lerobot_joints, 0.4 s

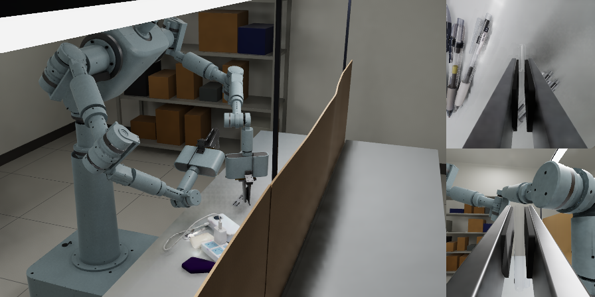R joints 5 56 -7 -79 32 -67 24, 388 -80 300, 8 88 47, 99 -10 1, 9. L joints -29 106 15 -51 -82 72 -11, 494 -29 42, 0 1 -100, -86 -50 -1, 5. Camera 1001 -1676 867, -32 88 -34, 94 34 0
{"right_j1.pos": 5.3, "right_j2.pos": 55.9, "right_j3.pos": -7.5, "right_j4.pos": -79.1, "right_j5.pos": 31.9, "right_j6.pos": -66.6, "right_j7.pos": 23.8, "right_grip.pos": 11, "left_j1.pos": -28.6, "left_j2.pos": 105.7, "left_j3.pos": 14.7, "left_j4.pos": -51.3, "left_j5.pos": -82.3, "left_j6.pos": 72.4, "left_j7.pos": -10.6, "left_grip.pos": 6}

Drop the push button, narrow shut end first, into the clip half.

{"right_j1.pos": 5.3, "right_j2.pos": 55.9, "right_j3.pos": -7.5, "right_j4.pos": -79.1, "right_j5.pos": 31.9, "right_j6.pos": -66.6, "right_j7.pos": 23.8, "right_grip.pos": 4, "left_j1.pos": -27.3, "left_j2.pos": 103.6, "left_j3.pos": 12.5, "left_j4.pos": -56.5, "left_j5.pos": -77.1, "left_j6.pos": 73.4, "left_j7.pos": -2.2, "left_grip.pos": 3}
